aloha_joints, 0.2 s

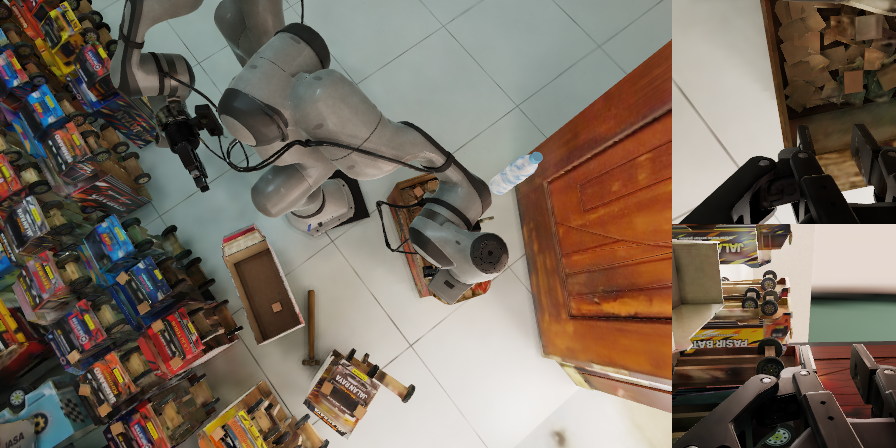R joints 27 -21 -10 -169 97 95 -58, 233 144 318, -14 99 5, 1 -5 100, 29. L joints 115 -19 15 -145 9 128 46, -284 527 243, -6 1 -100, -98 19 6, 30. Camera 13 528 1229, -7 -20 -98, -95 30 1
[2.009, -0.339, 0.259, -2.532, 0.155, 2.235, 0.797, 0.35, 0.467, -0.372, -0.170, -2.952, 1.696, 1.664, -1.008, 0.33]

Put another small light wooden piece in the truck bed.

[2.022, -0.283, 0.277, -2.484, 0.145, 2.243, 0.784, 0.35, 0.467, -0.372, -0.170, -2.952, 1.696, 1.664, -1.008, 0.33]
